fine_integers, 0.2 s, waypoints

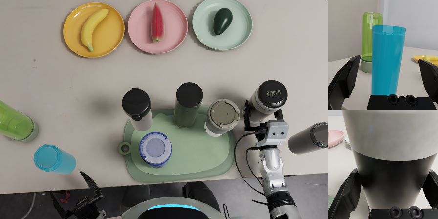R 330 -259 84, 100 5 -2, 5 -100 0, 72. L 112 263 106, 78 50 38, 54 -84 1, 82. Camera 76 16 939, 27 0 -96, -1 -100 0
33034,-25914,8350,-22189,-554,-21803,7227,11219,26258,10588,-14701,-4367,-21898,8184

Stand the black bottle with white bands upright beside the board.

33045,-25845,8594,-22118,-471,-21918,8220,11359,26801,10217,-15755,-4137,-21755,8178
